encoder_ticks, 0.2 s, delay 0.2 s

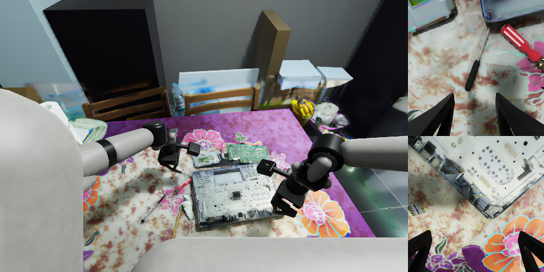R joints -53 56 -85 -112 57 51 4, 349 -177 129, 7 8 -99, 81 -59 0, 89. L joints -35 32 -54 -76 -26 24 -61, 529 178 61, 2 -6 -100, -100 6 -2, 42. Torso joints 720. Base. Camera 66 58 695, 69 0 -72, 0 -100 0
1442,2688,1081,779,2693,2634,2097,89,1647,2411,1437,1186,1756,2318,1355,42,720,0,0,2048

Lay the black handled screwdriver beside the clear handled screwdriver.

1442,2688,1081,779,2693,2634,2097,89,1631,2377,1428,1273,1669,2156,1335,42,720,0,0,2048
